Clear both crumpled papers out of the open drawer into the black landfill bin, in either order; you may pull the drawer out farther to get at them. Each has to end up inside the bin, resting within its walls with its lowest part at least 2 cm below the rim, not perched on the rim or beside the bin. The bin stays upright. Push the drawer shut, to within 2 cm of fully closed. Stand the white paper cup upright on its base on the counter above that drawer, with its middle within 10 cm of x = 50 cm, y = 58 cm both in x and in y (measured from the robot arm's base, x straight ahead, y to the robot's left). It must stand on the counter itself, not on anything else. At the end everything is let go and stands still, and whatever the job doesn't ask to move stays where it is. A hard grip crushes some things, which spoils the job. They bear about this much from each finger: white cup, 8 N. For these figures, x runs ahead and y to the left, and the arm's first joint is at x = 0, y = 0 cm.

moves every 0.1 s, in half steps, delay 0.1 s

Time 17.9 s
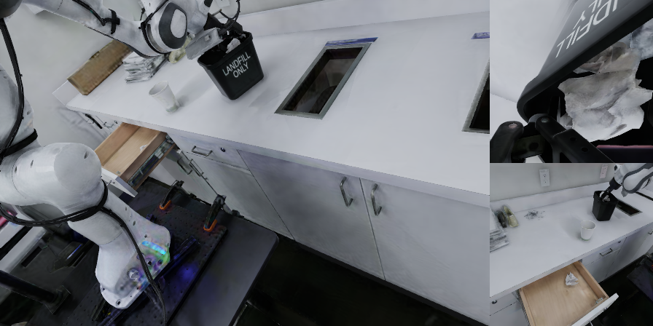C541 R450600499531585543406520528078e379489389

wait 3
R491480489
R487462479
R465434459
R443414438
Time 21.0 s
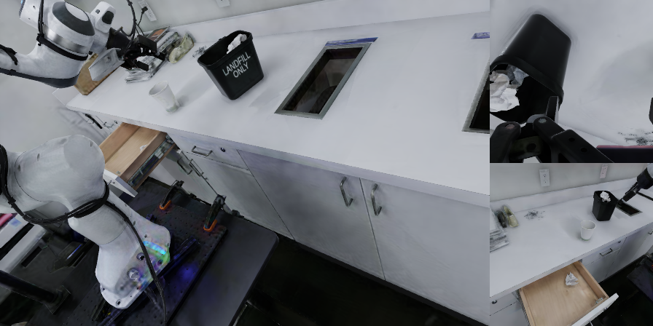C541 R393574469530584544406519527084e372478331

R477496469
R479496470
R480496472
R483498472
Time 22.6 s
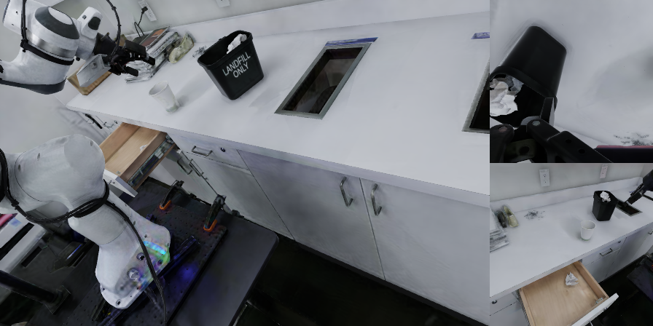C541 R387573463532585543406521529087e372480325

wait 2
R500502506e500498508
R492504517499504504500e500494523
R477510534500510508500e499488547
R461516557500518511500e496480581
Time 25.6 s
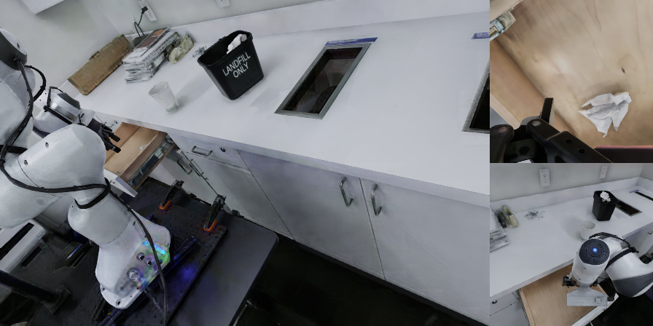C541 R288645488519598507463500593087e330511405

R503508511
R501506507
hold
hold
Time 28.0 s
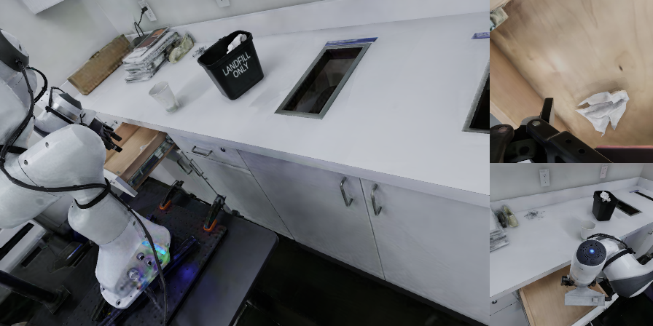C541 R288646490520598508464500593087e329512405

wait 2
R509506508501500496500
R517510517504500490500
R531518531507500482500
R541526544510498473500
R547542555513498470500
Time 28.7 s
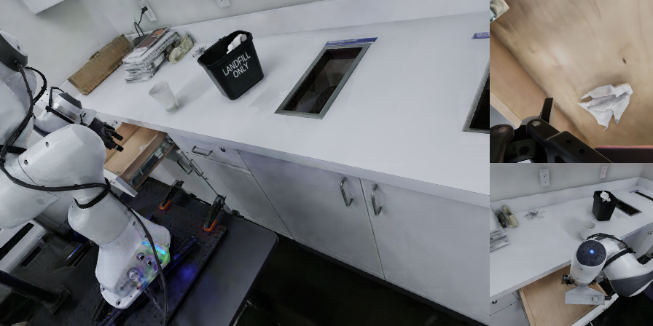C541 R293646490525596509464501593087e328513405

R547556564514498469500
R543578559511498477500
R538594552508496483500
R524578544507496490500
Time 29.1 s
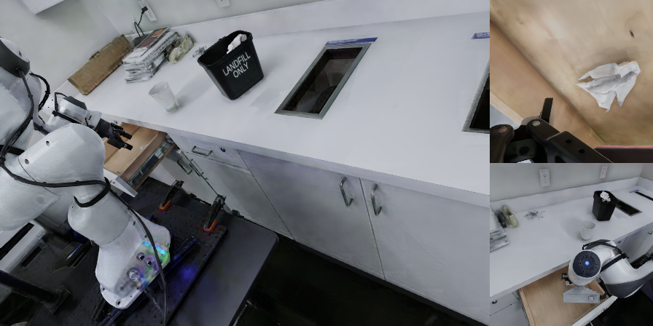C541 R299652494535593512465502594087e325518406

R521580544506496494500
R518582544507496499500
R517578542507496499500
R517576542506496500500
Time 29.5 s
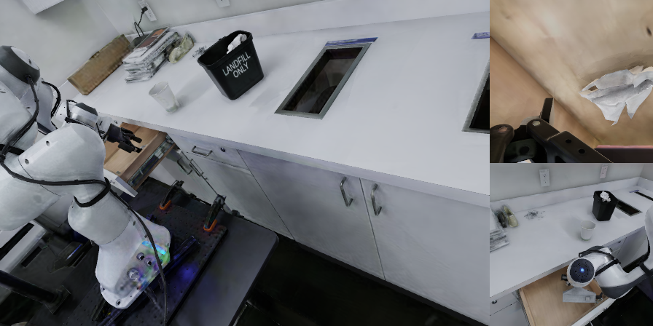C541 R304662496538592512466503594087e323525409

R510562538506494500500
R506548537506494500500
R500534534504494501500
R497524528504496501500
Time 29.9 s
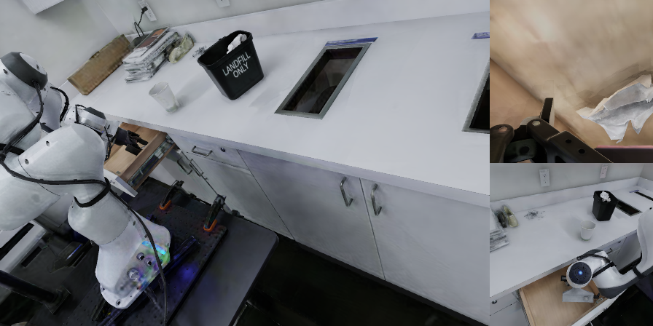C541 R307668498539591512465502594087e323530412

R496522527504496501460
R497520525504496501460
R497520525504496501460
R499520521504496501460
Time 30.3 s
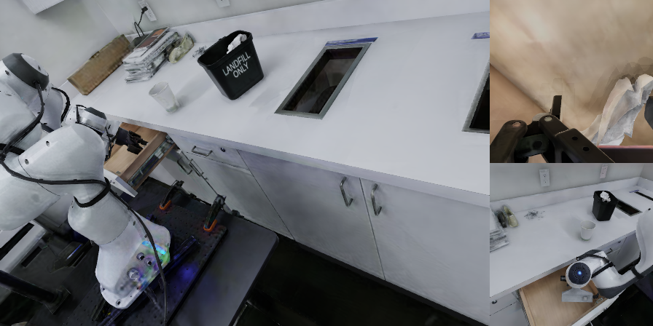C541 R306669499539591513465502594069e323531412

R497516514501498501460
R496510507501498501460
R496510501499500501460
R497510497499500501460
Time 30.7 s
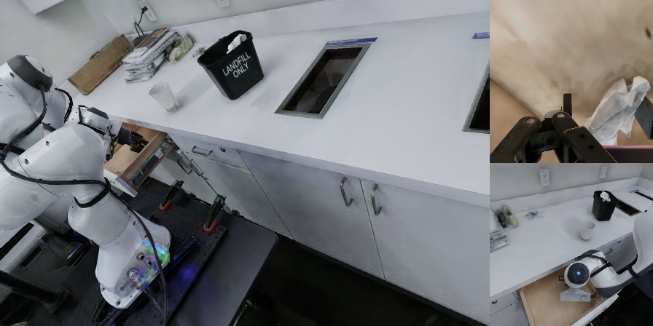C541 R307670502538591515463500593058e323532413

R496510496
R497510494
R497510494
R497510494
R487492487
R479474482
R460440469
R445406456
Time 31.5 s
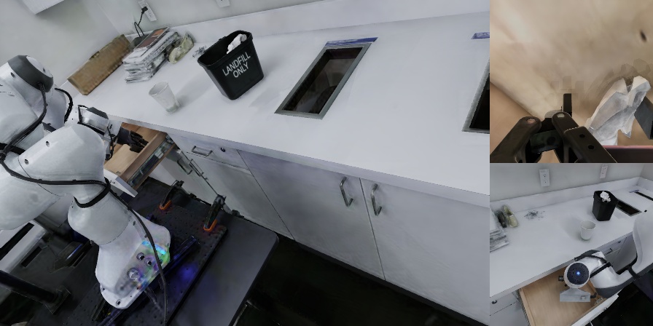C541 R304669502537592515463499593058e323531412

R446368449
R456340442
R479370445496502496490
R503368446496502496490
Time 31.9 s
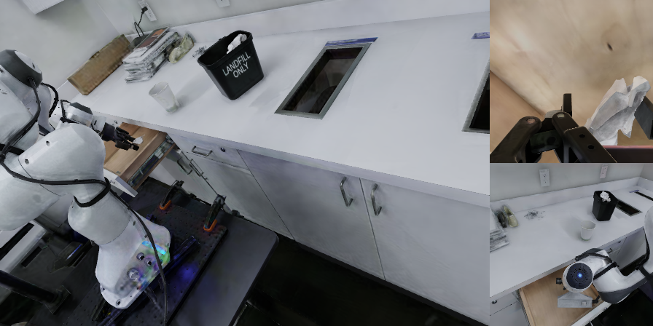C541 R295655500536592517462498593058e322525409

R520366449494504497490
R538354459494502497490
R548340466493502496490
R559336472492500497490
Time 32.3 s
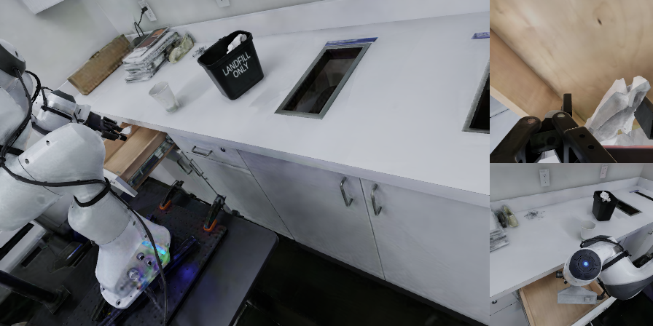C541 R295638500537591518464496593058e325514404

R569338476492500497490
R572344476492500500490
R571350474490500501490
R566354473490498501490
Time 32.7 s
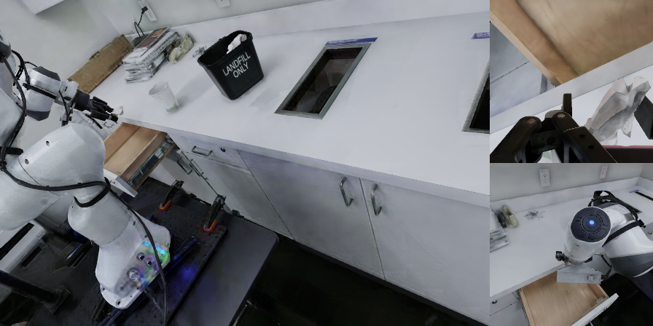C541 R302615503538590519464496593058e332503398

R564356473490498501490
R554374469490498501490
R547392467489498503490
R530432465489498503490
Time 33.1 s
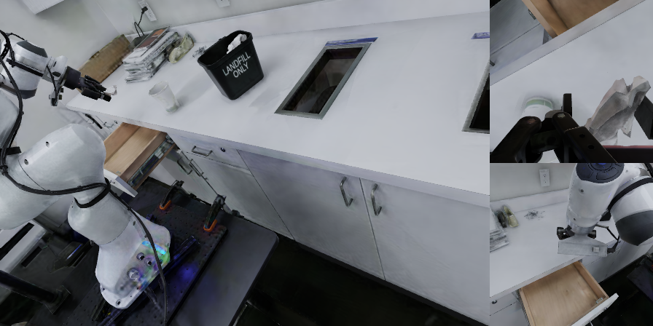C541 R311594506539590519464496593058e338496393

R517464463489498503490
R508486463489498500490
R504498465489500500490
R504498465490500501490
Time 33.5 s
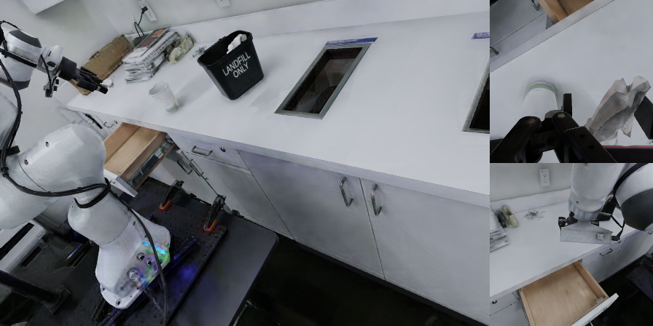C541 R313588505538590519464496593058e340493391

R501498467490498501490
R501496470493498501490
R501494476
R501492482
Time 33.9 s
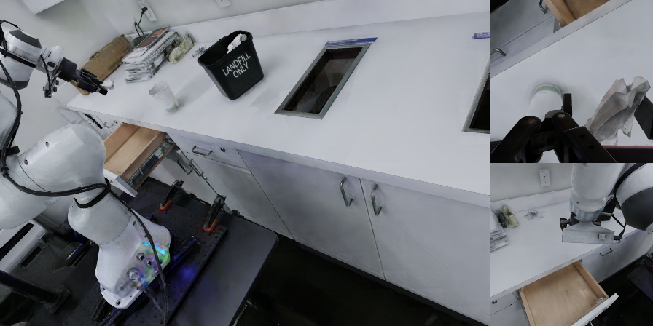C541 R314588503538591515464499593058e340493390

R503492489
R503496494
hold
R501502504
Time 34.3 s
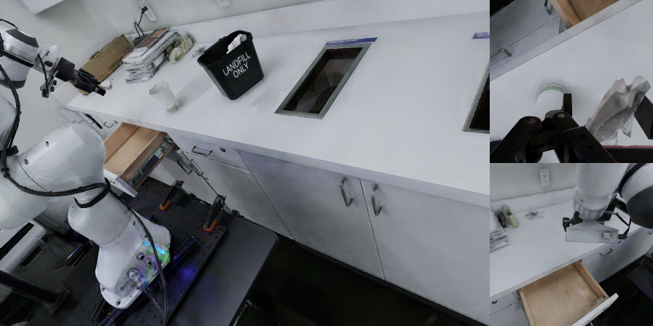C541 R314587501538591515463500593058e341491389

R500504506
R497502506
R497502506
R497502506
R497502506
R497502506
R497502506
R497502506
R497502506
R497502506
R497502506
R497502506
R499502504
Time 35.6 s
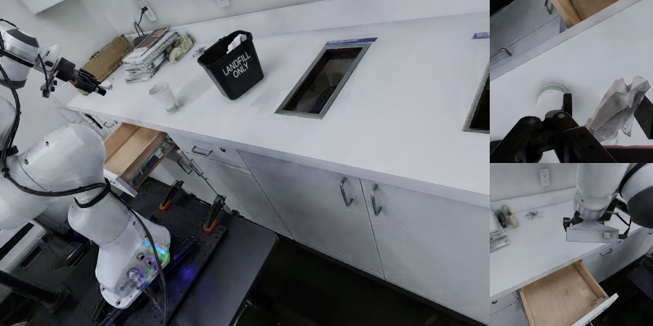C541 R314587501538591515463500593058e341491389

R499500504
hold
hold
hold
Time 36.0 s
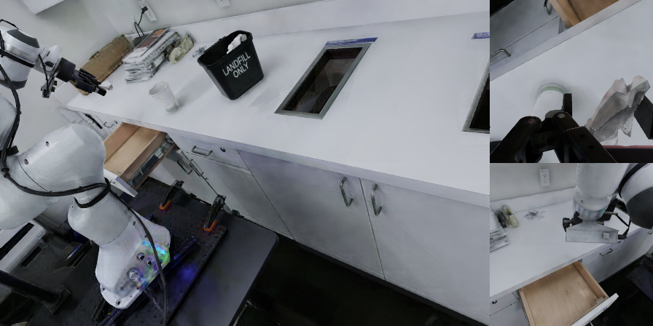C541 R314588501538591515463500593058e341492389

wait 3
R517500503497502500490e504500501
R562496511494504503490e521494501
R632490521492508509490e544486501
R708484524487512516490e571476494
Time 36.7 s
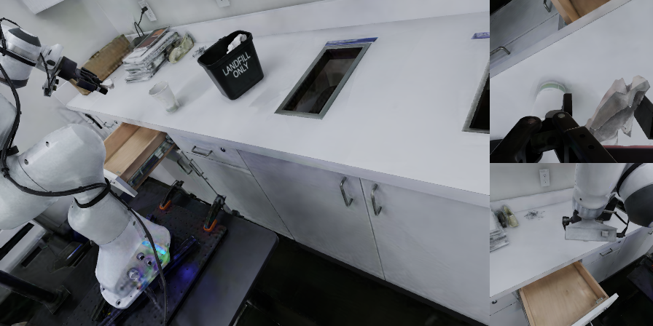C541 R318587502538592514464500593057e342491389

R773476515487516524490e595466484
R711480498490510521490e579468477
R728476473494512525490e586460459
R742476444497512528490e589458445
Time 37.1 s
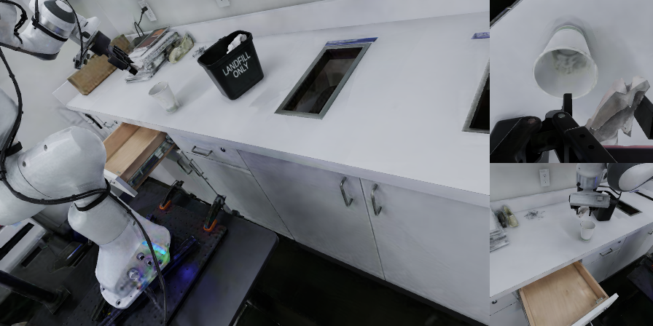C541 R355585509531595505472504596057e353490391

R780476420501516533490e596454429
R709480426503510525490e573462435
R706480409509512525490e569464425
R685482396511512525490e559466421
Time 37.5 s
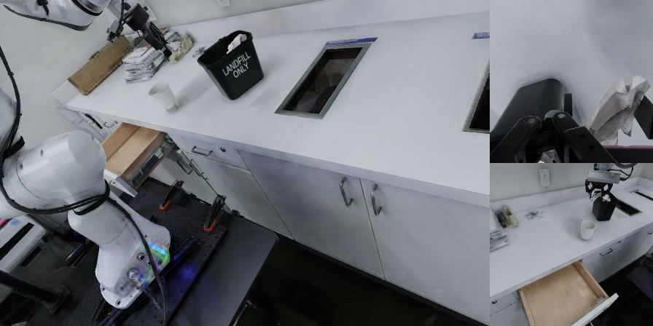C541 R396581502520598503480501598057e365486386

R682484388513512524490e554468418
R664486389514510520490e545472421
R609490411511506514490e530478433
R541496442509502508490e511484449
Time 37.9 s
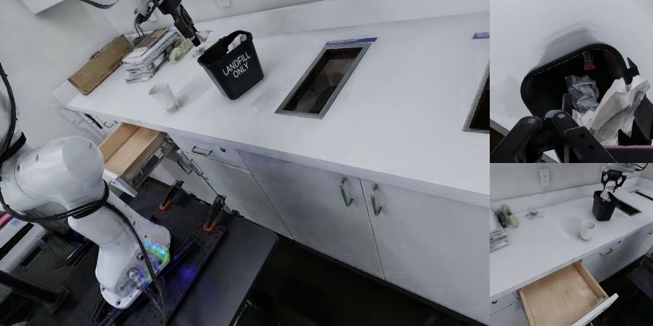C541 R427579489510599507488495599057e373483379

R493500470506500506490
R473504487504498504490
R472504492
R477504489
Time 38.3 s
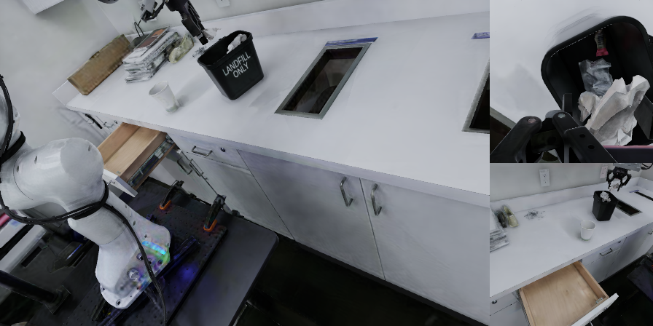C541 R432578485509599508489493599057e375481375

R482504487
R487502487
R490498490
R494496494
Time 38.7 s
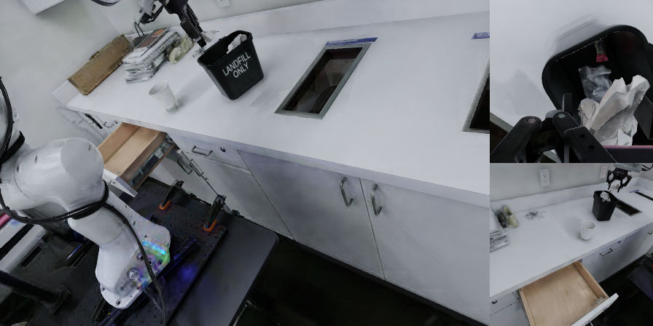C541 R430579484508599509488492599057e375481374

R497498497
hold
hold
R501502504
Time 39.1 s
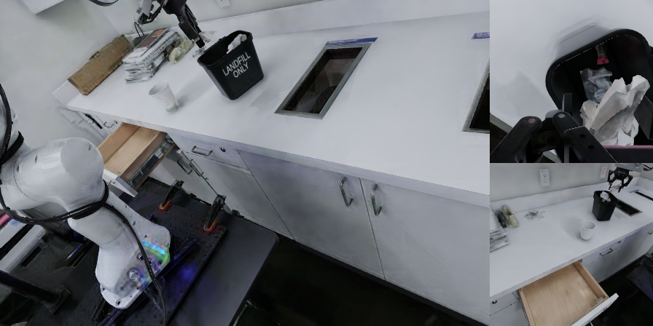C541 R429578483507599510488491599057e374480372

R501502504
R503502503
R503502503
R503502503
R503502503
R503502503
R503502503
R503502503
R503500503
R503500503
R503498503
R503498503
R503498503
R507512507500506500490
R509528511501512501490
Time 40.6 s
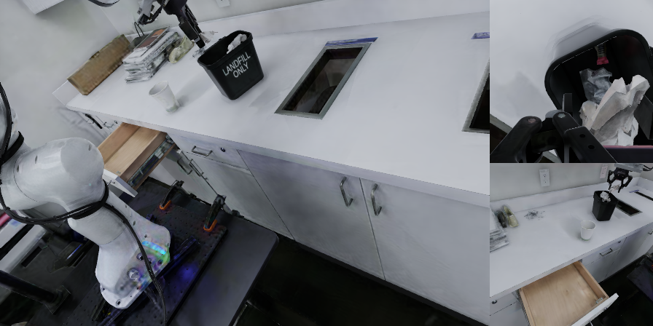C541 R429579483507599510488491599057e374481373

R511554514501514501490
R516572516501516501490
R516586513500512500490
R513590507499508501490
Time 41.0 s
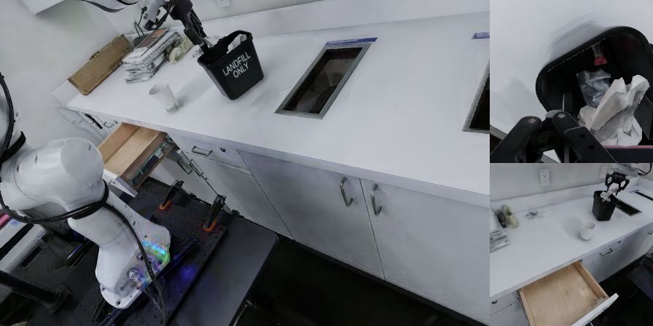C541 R430585486507599510494490599057e375482377

R508580503
R507566499
R506544497
R503526494
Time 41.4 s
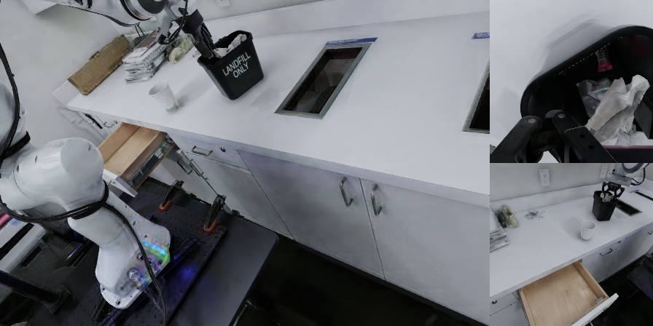C541 R432597487508599509498491600057e375485385

R500512492
R499506490
R499504490501498501523
R499504490501498501523
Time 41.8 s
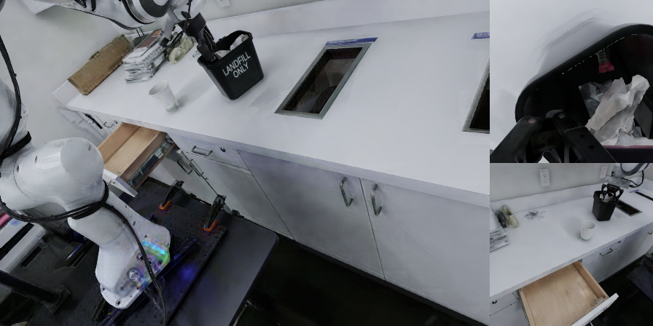C541 R432599488508599509498491600057e375486386

R499504490501498501523
R497504489501498501516
R496502490501498501507
R496500493
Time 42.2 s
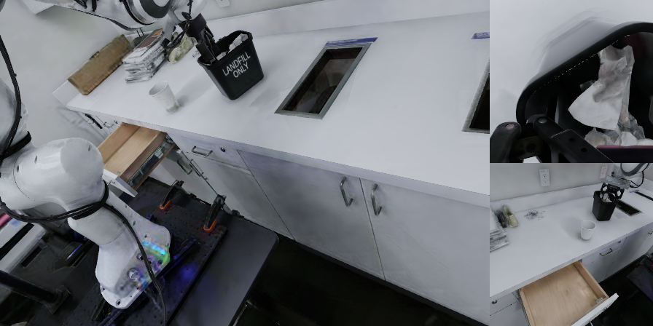C541 R433600487508599509498491600080e375486386

R494496494
R494494497
R494492497
R496494499
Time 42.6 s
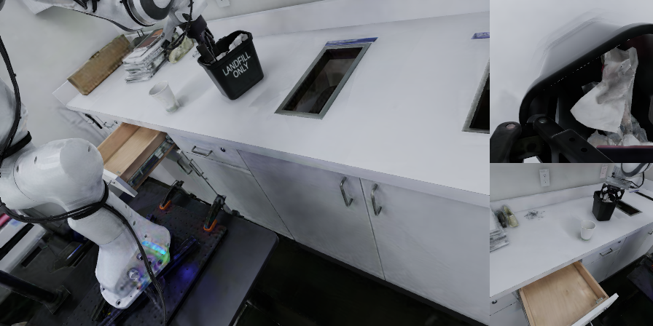C541 R432600487508599510497490600080e375486386

R497496497
hold
R500484497
R499466496
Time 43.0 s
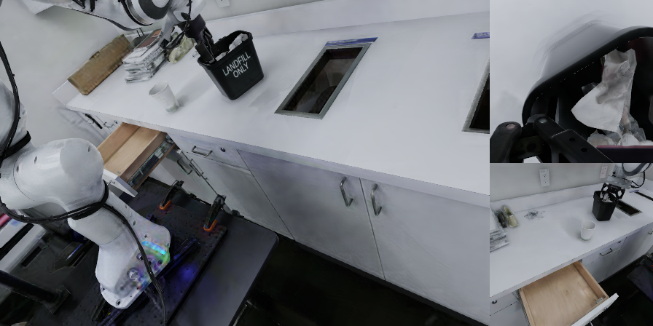C541 R432599487507599510497490599080e375485384

R490438484
R482414470
R469420452494500500507
R460438441494502500507
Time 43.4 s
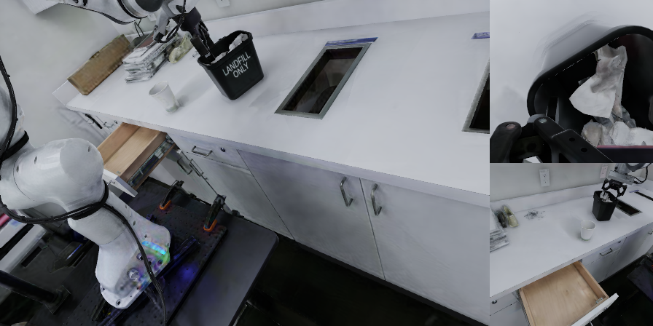C541 R431591486507599512496488599081e375483380

R457462438496502499505
R460478444496502499500
R469490455494504497500
R476492462494504497500
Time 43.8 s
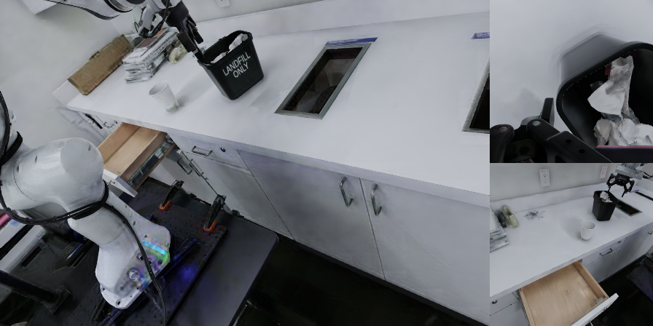C541 R426584479506599512495488599087e374480369

R480494469494504497500
R484494473494504497500
R487494476494504497500
R487494476494504497500
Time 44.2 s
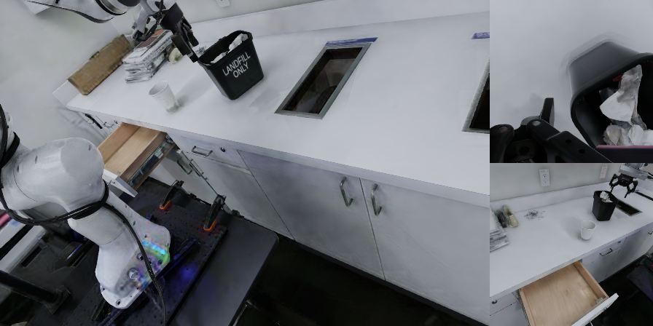C541 R423584475506599512495488599087e374478364

R487492476494504497500
R486492477494504497500
R490494482494504497500
R494496486494506497500
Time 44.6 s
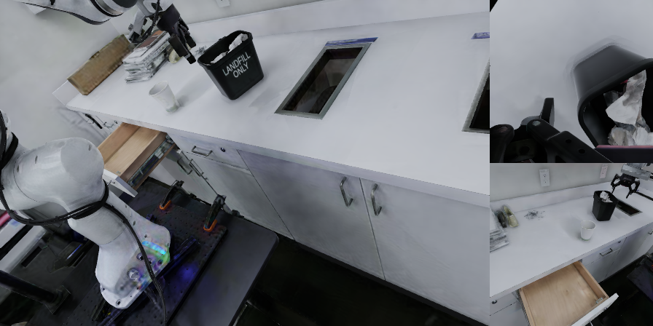C541 R421583473506599512495488599087e374478361

R499498490494506497500
R500498494494504497500
R500498494494504497500
R501500496494504497500
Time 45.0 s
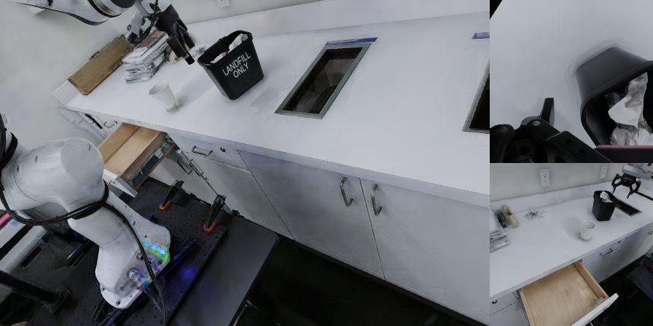C541 R421583472505599512496488599087e374478360

R501498496494504497500
R503498500
R504496501
R506496503
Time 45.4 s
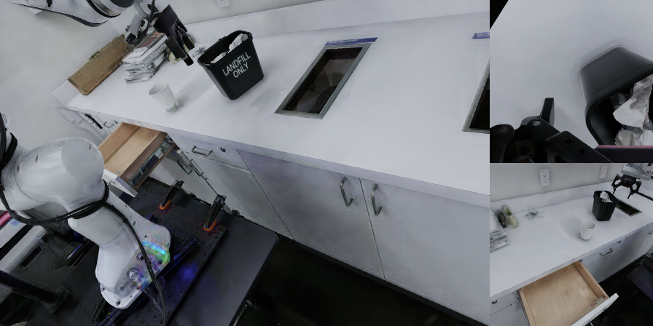C541 R420583471507599510497490599087e374478360

R506496503
R504498504
R503502503
R500502503
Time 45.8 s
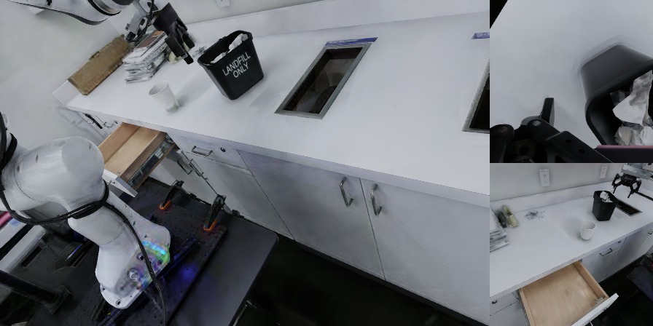C541 R421582471507599510497490600087e374478360

R500504503
R500504503
R501504501
R501504501
R501502501
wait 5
R496504501500498497500e499500501
R483510503496496493500e496500504
R462520504490492487500e493500510
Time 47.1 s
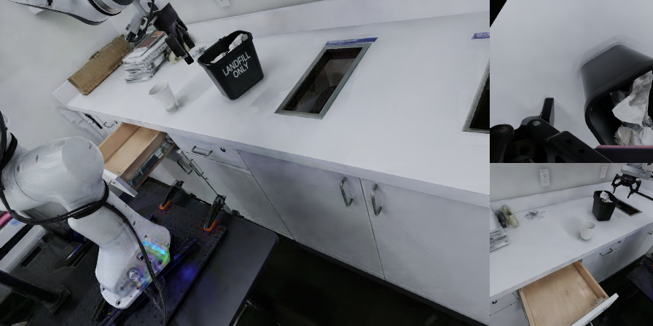C541 R421582471508599509497491600087e374478361

R436530507486488480500e487502516
R414538507483484472500e482502521
R397544507482482465500e476502524
R385546507484478456500e472504526
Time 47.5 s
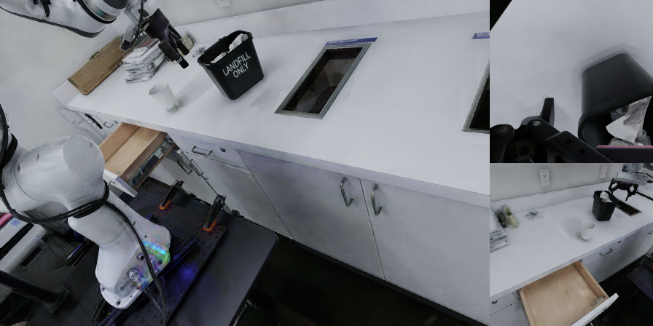C541 R413586473519598503489499599087e372478364

R380542510487474451500e468504527
R376538512494470446500e463504526
R371530519504466445500e460506523
R366522521513462445500e459506518
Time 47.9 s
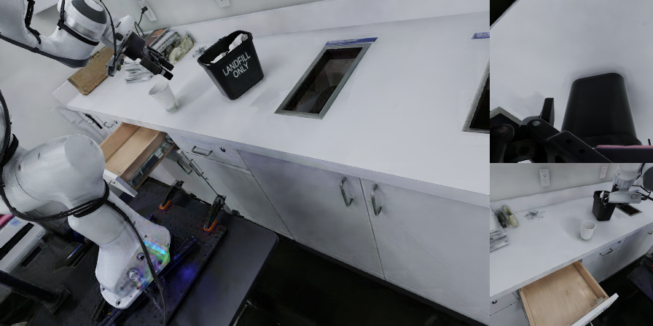C541 R394591477545589502476510596087e366479368

R360514524520458449500e458506514
R354508524525456455500e456506510
R353504523530454459500e456506507
R356502517532456467500e460506503
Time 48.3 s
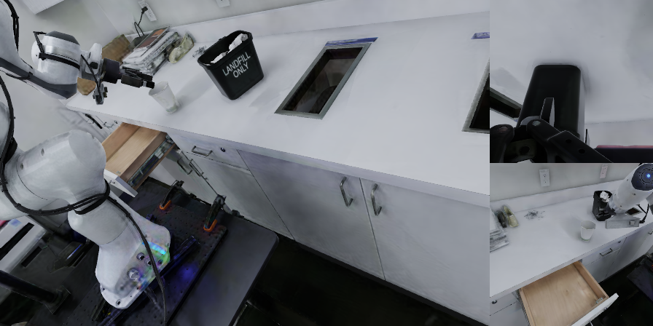C541 R372593483565572524457509590087e360480372

R367502512530458476500e465504501
R384502506525464483500e473504499
R409502500520470489500e480502497
R439504493513480493500e487500496
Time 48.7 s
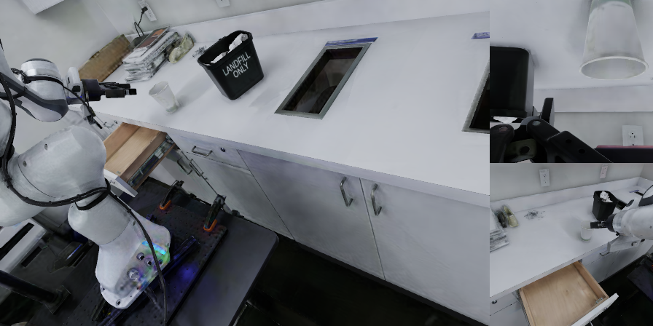C541 R350592487566557549439502579087e354481373

R472506489507488496500e497498494
R491506486503494497500
R501508484
R504508484
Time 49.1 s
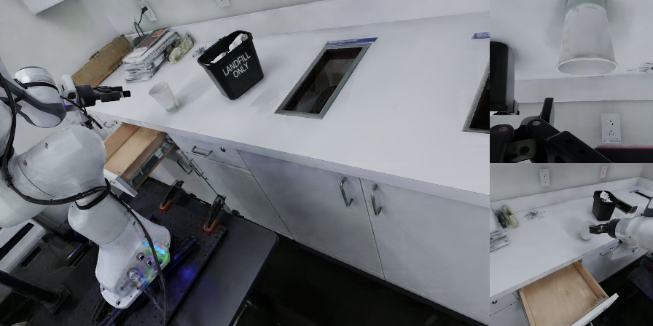C541 R344591488564553556434500575087e352481373

R506510483
R504510482
R504508484
R503504489
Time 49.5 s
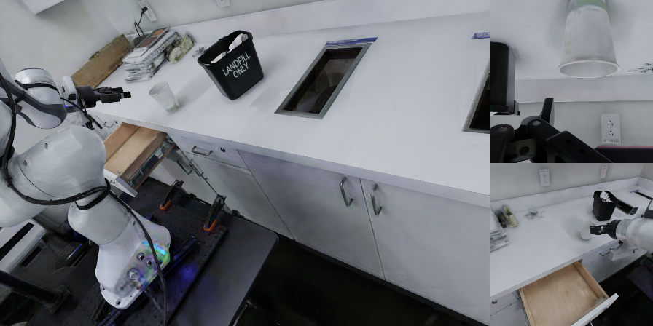C541 R344592487564553556434500575087e352481373

R503498494
R503494497
R501494499
R499494499
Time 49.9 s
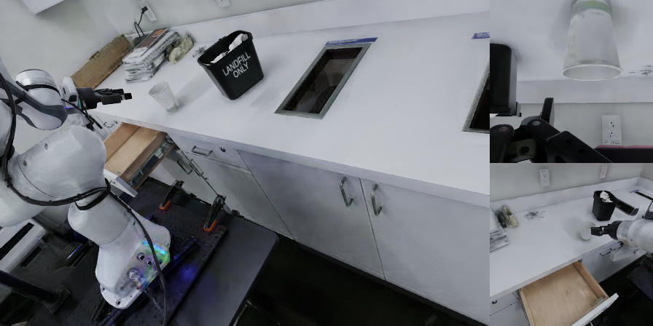C541 R345593486564553556434501575087e352481373

hold
hold
hold
hold
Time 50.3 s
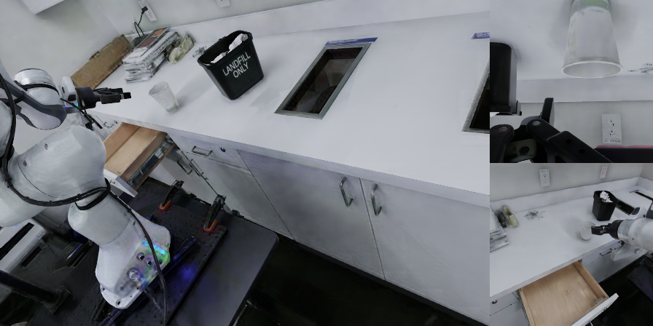C541 R345592486564553556434500575087e352481373

hold
R504518504
R509532508
R514558517
R518580524
R521598530
R523606534
